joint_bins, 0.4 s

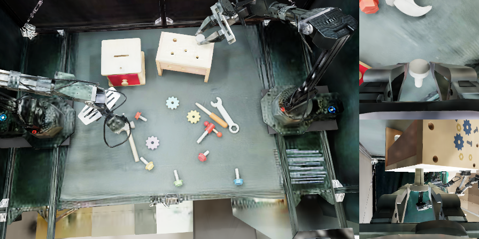R joints -67 11 27 77 74 -127, 251 -134 165, -31 89 -35, -94 -33 -2, 31. L joints -2 -11 42 6 65 43, 16 236 82, 9 9 -99, -66 75 1, 32. Camera -308 -23 995, 29 -2 -96, -6 -100 0

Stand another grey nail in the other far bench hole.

128 140 133 133 123 111 0 128 128 128 128 128 128 0
